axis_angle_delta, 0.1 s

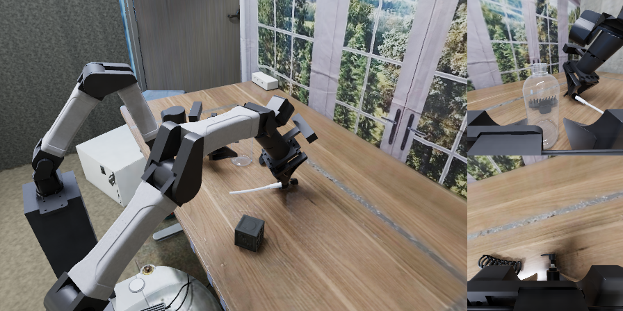R 581 -76 39, 59 -5 -80, -24 -96 -11, 45. L 531 102 53, 82 -57 5, -56 -82 -3, 74. Camera 97 -627 603, 42 71 -56, 86 -51 0

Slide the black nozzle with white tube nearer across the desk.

right position: -0.4 -0.7 -1.9; rotation: -0.64 0.75 0.16 3.1; gripper: 4.5
left position: 0.9 -0.1 -1.7; rotation: 0.05 0.85 0.52 3.7
